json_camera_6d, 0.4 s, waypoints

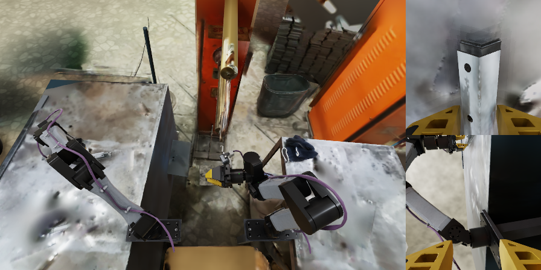R 26 168 839, -98 8 18, 20 50 84, 35. L -545 103 964, 1 47 88, -19 -87 46, 26. Camera 921, 1 -49 -87
{"right": {"position": [0.026, 0.168, 0.839], "rotation": [0.028, -0.862, 0.506, 0.198, 0.501, 0.843], "gripper": 0.035}, "left": {"position": [-0.545, 0.103, 0.964], "rotation": [-0.981, 0.174, -0.085, -0.194, -0.865, 0.462], "gripper": 0.026}}

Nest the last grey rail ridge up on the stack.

{"right": {"position": [0.026, 0.168, 0.839], "rotation": [0.025, -0.862, 0.506, 0.198, 0.501, 0.843], "gripper": 0.035}, "left": {"position": [-0.545, 0.103, 0.964], "rotation": [-0.982, 0.169, -0.083, -0.188, -0.867, 0.462], "gripper": 0.046}}
